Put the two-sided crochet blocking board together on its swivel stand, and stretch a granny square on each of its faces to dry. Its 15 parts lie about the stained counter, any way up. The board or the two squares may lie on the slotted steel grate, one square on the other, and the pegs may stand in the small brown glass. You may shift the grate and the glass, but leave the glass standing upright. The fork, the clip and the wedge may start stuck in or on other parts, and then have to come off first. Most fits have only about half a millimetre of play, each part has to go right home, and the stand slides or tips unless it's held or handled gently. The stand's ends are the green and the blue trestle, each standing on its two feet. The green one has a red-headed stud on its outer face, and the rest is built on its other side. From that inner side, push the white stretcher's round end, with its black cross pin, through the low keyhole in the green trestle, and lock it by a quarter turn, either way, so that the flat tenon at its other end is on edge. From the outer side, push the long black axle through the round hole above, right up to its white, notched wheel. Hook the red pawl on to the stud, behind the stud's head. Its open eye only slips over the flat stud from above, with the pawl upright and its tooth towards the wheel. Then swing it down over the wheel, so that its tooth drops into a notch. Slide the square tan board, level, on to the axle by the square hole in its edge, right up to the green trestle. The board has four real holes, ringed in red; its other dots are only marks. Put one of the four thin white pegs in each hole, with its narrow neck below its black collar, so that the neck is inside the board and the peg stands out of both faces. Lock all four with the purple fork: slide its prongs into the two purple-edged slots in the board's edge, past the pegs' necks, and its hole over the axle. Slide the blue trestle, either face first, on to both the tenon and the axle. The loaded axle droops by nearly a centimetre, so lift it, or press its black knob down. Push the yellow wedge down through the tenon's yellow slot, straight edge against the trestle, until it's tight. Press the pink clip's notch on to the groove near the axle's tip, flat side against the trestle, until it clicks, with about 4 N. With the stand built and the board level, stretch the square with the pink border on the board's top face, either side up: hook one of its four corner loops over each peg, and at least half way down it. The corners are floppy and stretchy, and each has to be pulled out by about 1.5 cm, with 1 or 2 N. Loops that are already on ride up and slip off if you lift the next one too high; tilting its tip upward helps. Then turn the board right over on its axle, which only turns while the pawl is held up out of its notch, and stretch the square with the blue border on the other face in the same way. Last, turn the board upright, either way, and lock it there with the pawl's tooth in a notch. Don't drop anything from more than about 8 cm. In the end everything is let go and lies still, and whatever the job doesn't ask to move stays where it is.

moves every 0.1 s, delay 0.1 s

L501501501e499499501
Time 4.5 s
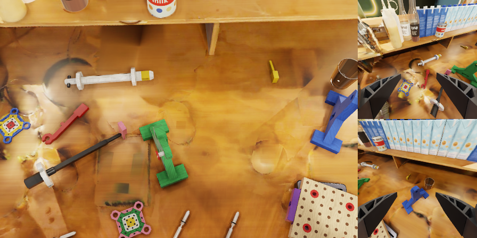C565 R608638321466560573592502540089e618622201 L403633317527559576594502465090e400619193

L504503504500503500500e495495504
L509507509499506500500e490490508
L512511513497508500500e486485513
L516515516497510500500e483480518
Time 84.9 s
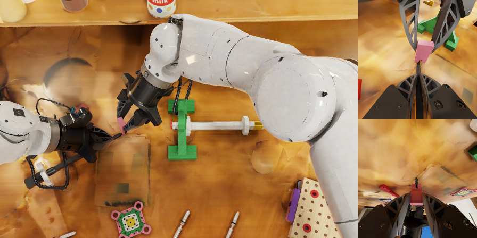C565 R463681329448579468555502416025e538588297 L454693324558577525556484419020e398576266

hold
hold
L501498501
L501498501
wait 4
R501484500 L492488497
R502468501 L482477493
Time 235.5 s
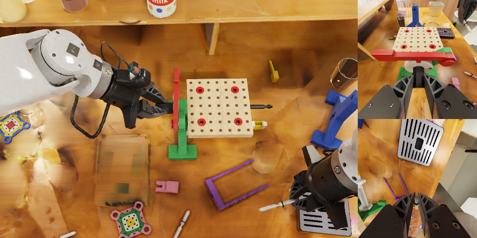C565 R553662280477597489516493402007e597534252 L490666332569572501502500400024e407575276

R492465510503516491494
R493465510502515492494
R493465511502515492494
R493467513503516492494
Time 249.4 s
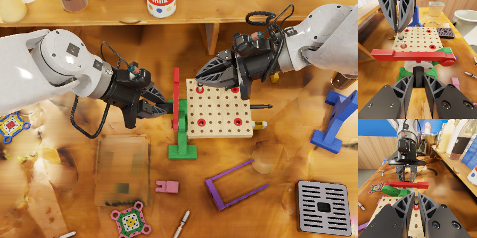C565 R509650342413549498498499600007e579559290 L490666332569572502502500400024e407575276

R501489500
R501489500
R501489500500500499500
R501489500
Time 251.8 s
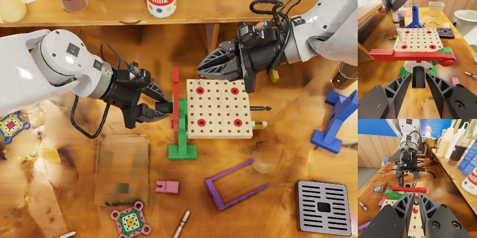C565 R510641342413550500495491599007e580553286 L490666332569572502502500400043e407575276

R499480494517492500500
R499480494517492500500e512488486
R499480495518493500500e518491485
R497476495518493502500
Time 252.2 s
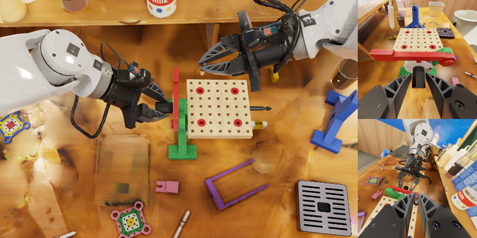C565 R510633340413550504484466593007e581547281 L490666332569572502502500400043e407575276

R497477494517492501500
R500481494517492500500e518496486
R500483494518492500500e526502486
R497481495518493503500
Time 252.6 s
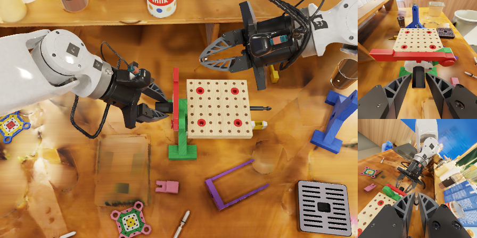C565 R509625338413548507475443578007e587543275 L490666332569572502502500400043e407575276

R497485494517492502500
R498491493517492501500e525511491
R498494493518493501500e530516492
R497494493518493502500
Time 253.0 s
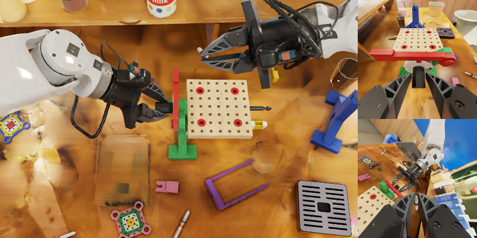C565 R509620336411545509468425558007e596545271 L490666332569572502502500400043e407575276

R497497492517492501500
R497499492517492501500
R498500492517492501500e520518496
R498499492517492501500e519518496
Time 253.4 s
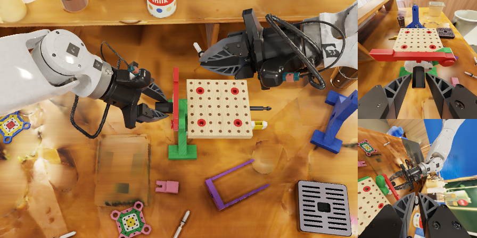C565 R509620334410542511463413532007e604551269 L490666332569572502502500400043e407575276

R498498493517493502500
R498498493518493502500
R498499493518493501500
R498499493517492501500
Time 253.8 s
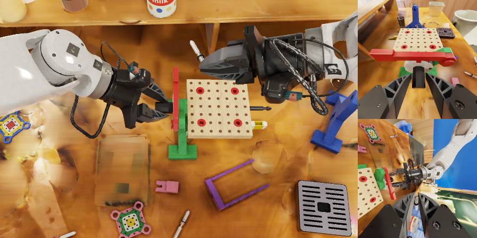C565 R508619331408538512462408504007e610557267 L490666332569572502502500400043e407575276

R498499492517492501500
R498500493517493501500
R498499492517493501500
R499500493518493501500
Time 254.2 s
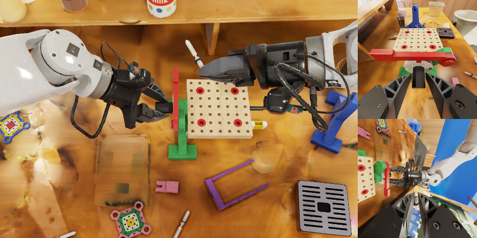C565 R508619328407534511464410476007e614561265 L490666332569572502502500400043e407575276

R499499493518492501500
R498500492517492500500
R498500493517493500500
R499500493517493501500
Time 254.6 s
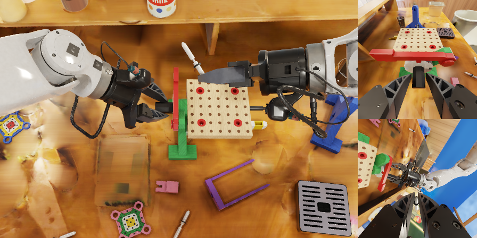C565 R507619326406532509468418453007e615564265 L490666332569572502502500400043e407575276

R499501493517493501500
R499503494518493501500
R498504494518492501500
R499506494517492500500
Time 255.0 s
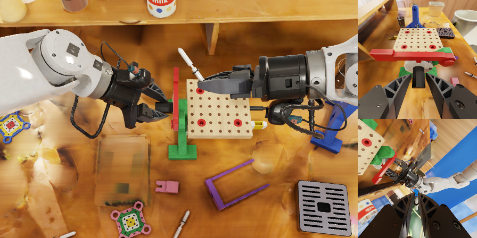C565 R507619322404528507476436427007e616566265 L490666332569572502502500400043e407575276

R499507496517493500500
R499508496516494500500
R500508496514494500500
R500506497511495500500
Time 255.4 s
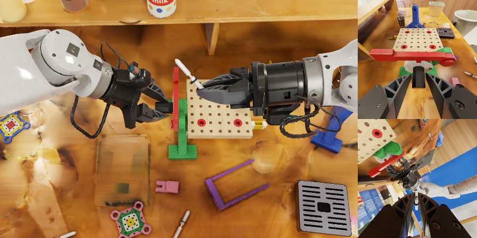C565 R506622320404526504484455412007e616567266 L490666332569572502502500400043e407575276

R500507499510496500500
R499506498510496500500
R499506498509496500500
R500505499508497500500
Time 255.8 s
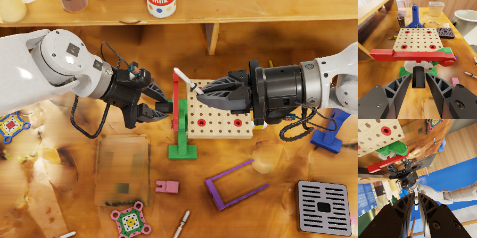C565 R506624319403525502490469405007e615568267 L490666332569572502502500400043e407575276

R500505499508497500500
R500505499508497500500
R499505498508496499500
R499505498508496499500
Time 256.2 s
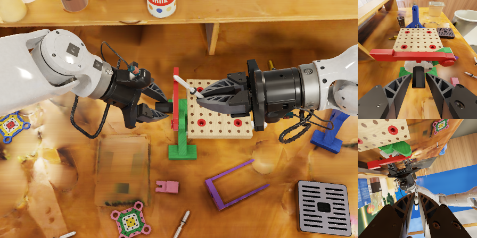C565 R506626318403525500495480402007e615569269 L490666332569572502502500400043e407575276

R500504500506498500500
R500504500506498500500
R500504499508497500500
R499505499509497500500
